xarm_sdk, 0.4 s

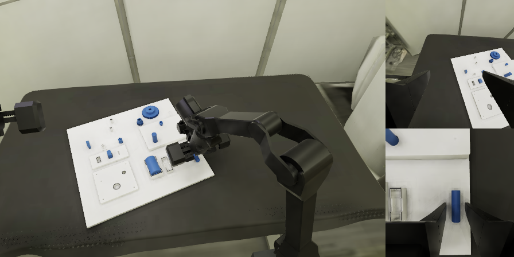R 374 -82 26, 33 9 -94, 27 -96 0, 29. L 350 336 278, 76 0 -65, 1 -100 1, 86. Camera -119 0 707, 66 -10 -75, -15 -99 0
right.set_servo_cartesian([374.1, -81.8, 26.2, 180.0, -20.0, 15.5])
right.set_gripper_position(288)
left.set_servo_cartesian([349.7, 336.3, 278.2, 178.8, -49.3, 1.5])
left.set_gripper_position(850)

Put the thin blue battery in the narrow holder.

right.set_servo_cartesian([374.0, -81.9, 25.0, 180.1, -19.9, 15.5])
right.set_gripper_position(85)
left.set_servo_cartesian([349.6, 336.5, 278.4, 178.8, -49.4, 1.6])
